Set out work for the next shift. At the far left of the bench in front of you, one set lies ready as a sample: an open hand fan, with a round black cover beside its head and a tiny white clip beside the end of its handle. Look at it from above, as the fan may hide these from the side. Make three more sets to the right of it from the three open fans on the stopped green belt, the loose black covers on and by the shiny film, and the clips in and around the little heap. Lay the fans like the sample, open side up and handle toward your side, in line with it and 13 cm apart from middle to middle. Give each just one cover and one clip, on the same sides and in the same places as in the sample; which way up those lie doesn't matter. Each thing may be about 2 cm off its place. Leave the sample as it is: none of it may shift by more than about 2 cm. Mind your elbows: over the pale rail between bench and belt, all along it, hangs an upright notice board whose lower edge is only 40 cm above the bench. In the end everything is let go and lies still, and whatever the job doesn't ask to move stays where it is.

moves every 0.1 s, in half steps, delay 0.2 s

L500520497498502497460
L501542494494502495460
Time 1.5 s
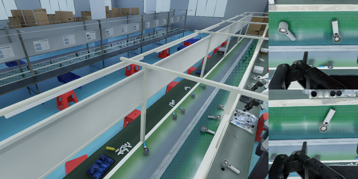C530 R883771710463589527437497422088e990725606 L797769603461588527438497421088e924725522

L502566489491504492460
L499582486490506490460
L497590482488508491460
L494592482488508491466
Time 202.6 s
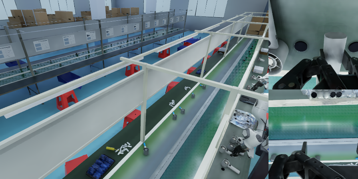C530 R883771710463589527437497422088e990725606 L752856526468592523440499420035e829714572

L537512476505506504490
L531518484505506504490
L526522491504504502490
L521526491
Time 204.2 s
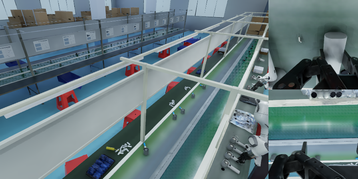C530 R883771710463589527437497422088e990725606 L762864515468591526438501422035e824718566

L498502504
hold
hold
hold
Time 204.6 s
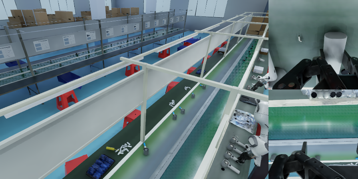C530 R883771710463589527437497422088e990725606 L761864515467590527437500422035e824718565

hold
hold
L500500500500498500522
L500500500500498500522
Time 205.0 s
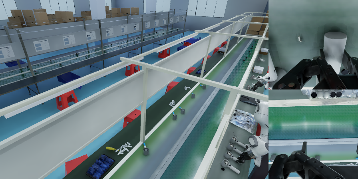C530 R883771710463589527437497422088e990725606 L761864516466590527437500422035e824718565

L501498502499500498522
L503498500499500498515
L503498500499500498506
L504498502
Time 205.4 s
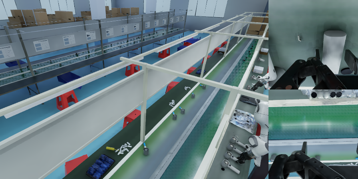C530 R883771710463589527437497422088e990725606 L761864515466590527437500422054e824718565

L504480502
L504464502
L503436500
L504414502500500497500
L505400504504500495500
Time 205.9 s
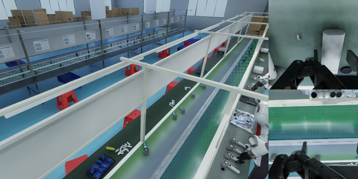C530 R883771710463589527437497422088e990725606 L761862515466590527437500423056e825717565

L509396506504500492500
L508398507507502490500
L506402508507506487500
L500404510511510482500
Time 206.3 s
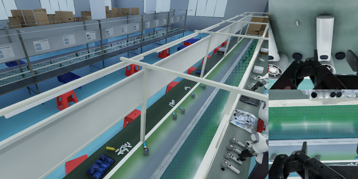C530 R883771710463589527437497422088e990725606 L759849513470591528435502424056e833711563

L492404506513512475500e538480474
L486408505509514468500
L482412503505514466500
L486430501500512470500
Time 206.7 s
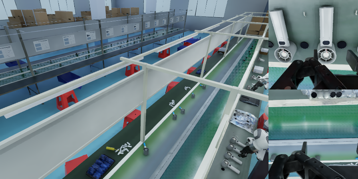C530 R883771710463589527437497422088e990725606 L759836514480592534431511429056e841706560

L490446500497510472500
L499472496496506478500
L504490492495502484500
L508500491496500488500
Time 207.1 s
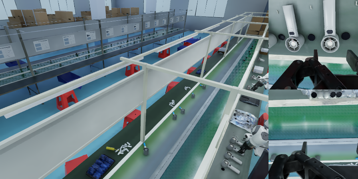C530 R883771710463589527437497422088e990725606 L756825515493593536427520434056e842706559

L510502493497498490500
L510500493498498491500
L508498494498498491500
L505498494498498494500
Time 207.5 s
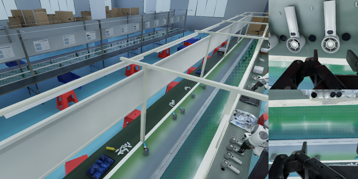C530 R883771710463589527437497422088e990725606 L756824515496593536428522434056e840707560

L502498496
hold
hold
hold
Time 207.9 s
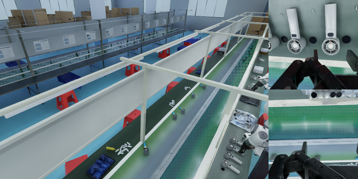C530 R883771710463589527437497422088e990725606 L756824514498594535429523434056e839707560

hold
hold
hold
hold
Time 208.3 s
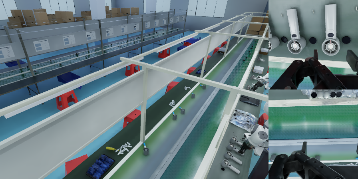C530 R883771710463589527437497422088e990725606 L756824514499594535429523434056e839707561

hold
hold
hold
hold
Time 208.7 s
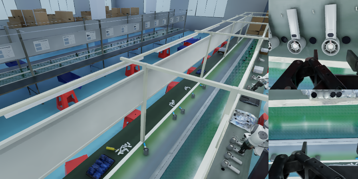C530 R883771710463589527437497422088e990725606 L756824514499594535429523433056e839707561

hold
hold
hold
hold
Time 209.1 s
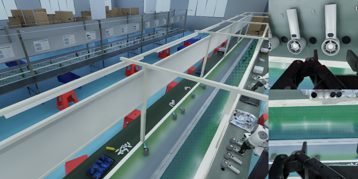C530 R883771710463589527437497422088e990725606 L756824514499594535429523433056e839707561

done
